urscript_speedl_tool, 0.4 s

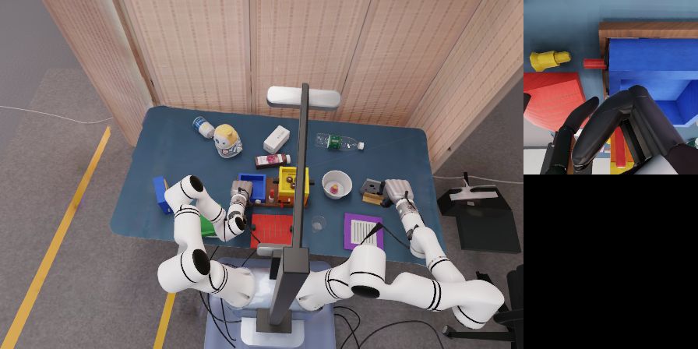R 463 1104 526, -39 91 13, 7 -12 99, 36, tips -18 90 125, -33 120 148, -32 73 91, -46 74 76, -62 80 65. L -37 1241 584, 51 86 -1, 4 -1 100, 28, tips 17 90 118, 41 116 147, 35 74 84, 48 75 70, 64 78 60. Camera 1301, 1 87 49, 100 -1 0

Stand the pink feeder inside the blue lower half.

speedl(in_tool([0.075, 0.128, 0.204, 0.18, -0.17, -0.08]), a=5) # right
rq_move(125) # right
set_thumb([-0.001, -0.004, 0.005]) # right
set_index([0.000, 0.007, 0.001]) # right
set_middle([0.000, 0.000, 0.000]) # right
set_ring([0.000, 0.000, 0.000]) # right
set_little([0.000, 0.000, 0.000]) # right
speedl(in_tool([0.090, 0.007, -0.159, -0.31, -0.10, 0.32]), a=5) # left
rq_move(159) # left
set_thumb([0.000, 0.000, 0.000]) # left
set_index([0.000, 0.000, 0.000]) # left
set_middle([0.000, 0.000, 0.000]) # left
set_ring([0.000, 0.000, 0.000]) # left
set_little([0.000, 0.000, 0.000]) # left
